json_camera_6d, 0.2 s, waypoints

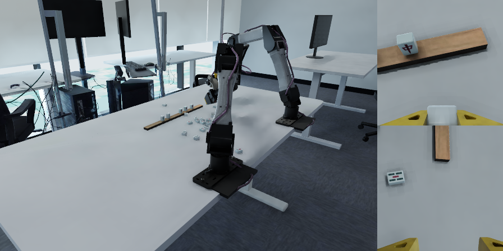R 175 -270 1483, -56 83 -2, -74 -49 45, 38. L 103 -124 1348, -54 34 77, 76 -19 62, 15. Camera 476, 0 -92 -39
{"right": {"position": [0.175, -0.270, 1.483], "rotation": [-0.365, -0.270, -0.891, -0.744, -0.490, 0.454], "gripper": 0.038}, "left": {"position": [0.103, -0.124, 1.348], "rotation": [-0.354, -0.922, 0.157, 0.763, -0.188, 0.618], "gripper": 0.015}}

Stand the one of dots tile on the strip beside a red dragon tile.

{"right": {"position": [0.175, -0.270, 1.483], "rotation": [-0.364, -0.272, -0.891, -0.744, -0.490, 0.454], "gripper": 0.039}, "left": {"position": [0.096, -0.158, 1.372], "rotation": [-0.285, -0.952, -0.108, 0.691, -0.282, 0.665], "gripper": 0.009}}
